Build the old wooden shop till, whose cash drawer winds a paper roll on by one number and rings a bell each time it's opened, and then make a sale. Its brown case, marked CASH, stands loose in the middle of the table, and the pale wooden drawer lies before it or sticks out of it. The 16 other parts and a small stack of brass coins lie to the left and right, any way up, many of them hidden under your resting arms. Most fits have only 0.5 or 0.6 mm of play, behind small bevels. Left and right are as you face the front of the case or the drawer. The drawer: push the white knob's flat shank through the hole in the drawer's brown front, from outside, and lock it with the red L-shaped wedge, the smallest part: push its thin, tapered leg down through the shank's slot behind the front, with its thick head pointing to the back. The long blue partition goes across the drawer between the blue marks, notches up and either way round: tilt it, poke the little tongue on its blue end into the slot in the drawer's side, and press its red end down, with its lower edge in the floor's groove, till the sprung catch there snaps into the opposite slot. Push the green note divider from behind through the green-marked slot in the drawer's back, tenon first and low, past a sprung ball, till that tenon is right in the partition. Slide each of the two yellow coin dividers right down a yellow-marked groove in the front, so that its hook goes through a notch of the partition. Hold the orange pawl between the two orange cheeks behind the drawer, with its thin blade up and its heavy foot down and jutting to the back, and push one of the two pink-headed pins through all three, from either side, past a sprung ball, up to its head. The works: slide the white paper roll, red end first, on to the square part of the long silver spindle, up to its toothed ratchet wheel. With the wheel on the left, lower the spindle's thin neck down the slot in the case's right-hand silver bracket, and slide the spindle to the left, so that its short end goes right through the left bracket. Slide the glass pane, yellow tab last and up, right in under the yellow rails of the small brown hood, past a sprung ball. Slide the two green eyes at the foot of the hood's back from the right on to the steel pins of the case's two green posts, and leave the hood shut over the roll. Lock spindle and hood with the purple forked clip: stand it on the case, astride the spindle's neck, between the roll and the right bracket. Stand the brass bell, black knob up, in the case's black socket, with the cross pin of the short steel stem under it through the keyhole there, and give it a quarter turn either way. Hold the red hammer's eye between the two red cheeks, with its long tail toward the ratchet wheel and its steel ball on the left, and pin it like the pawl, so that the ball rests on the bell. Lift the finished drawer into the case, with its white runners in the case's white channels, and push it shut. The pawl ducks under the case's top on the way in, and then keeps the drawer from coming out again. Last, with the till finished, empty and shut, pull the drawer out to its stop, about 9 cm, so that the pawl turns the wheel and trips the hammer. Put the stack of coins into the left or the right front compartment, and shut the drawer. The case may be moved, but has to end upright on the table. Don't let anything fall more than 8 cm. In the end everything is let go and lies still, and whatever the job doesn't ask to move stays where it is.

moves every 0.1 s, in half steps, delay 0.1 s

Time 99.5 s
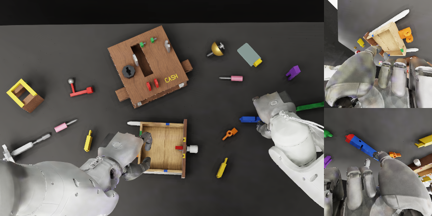C576 R567745303512599502494503400019e614669218 L491736277539592497494506600015e435622249

R503524499
R503524499
R500512500500500500479
R498502499500500500479
hold
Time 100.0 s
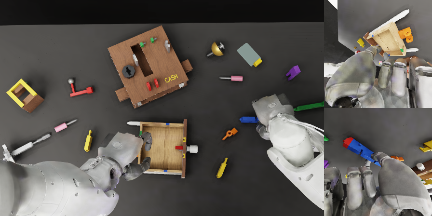C576 R568750303512599502494502400008e613670218 L491736277539592497494506600015e435622249

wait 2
R500470500
R500440500
R503420503
R503412503
R504448501
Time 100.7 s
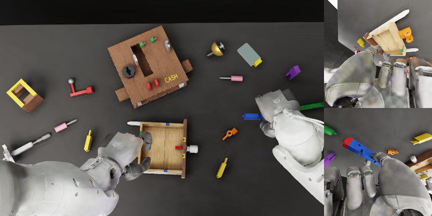C576 R567736302512599502494502400008e616666217 L491736277539592497494506600015e435622249

R502488501e500504494
Re498508495
hold
hold
hold
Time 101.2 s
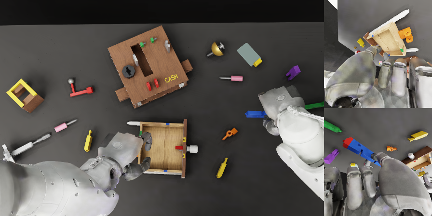C576 R568732303512599502494503400008e617665216 L491736277539592497494506600015e434622248

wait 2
L502496511503502497500e490504498
L504488537509510486500e467518492
L494480564516516478500e442530483
L472480571520518480500e432536478
L456486558520516486500e439534476
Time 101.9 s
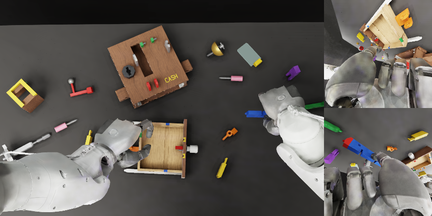C576 R568732303512599502494503400008e617665216 L490733286549587501504497600015e427626246

L462494535513510494500e460522481
L483500511e484508492
hold
hold
hold
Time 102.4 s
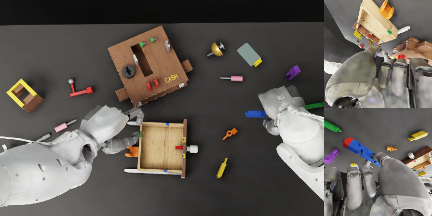C576 R568732303512599502494503400008e617664217 L485732293553584504510489599015e419631243

hold
R496498501500498500496e501498503
R477488505504490501496e500492511
R455476507506480500496e500486519
R438464507509472499496e498480529
R428458506511468500496e498470535
R425454501511464498496e499464538
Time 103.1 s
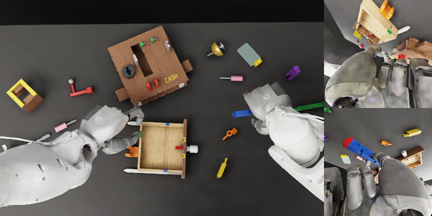C576 R556727303511599508511507401008e617661221 L485732293553584504510489599015e419631243

R430452494510460495496e500460536
R437456486508460495496e500454534
R448462479509462493496e501452528
R461464478509464493496e502452524
R473472475505468491496e502452518
